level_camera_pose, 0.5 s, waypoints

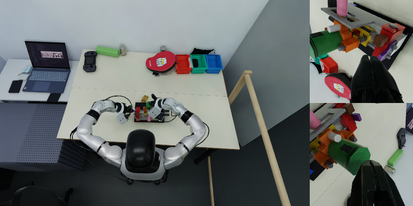R -9 904 483, -61 71 35, -62 -70 35, 0. L -114 954 459, 67 73 17, -71 69 -17, 0. Camera 1126, 2 88 48, 100 -2 0
R498726371439571535438430535000 L472738365567573517429569483000

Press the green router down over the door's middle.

R498727371440572536438430535000 L472739365566573517429569483000
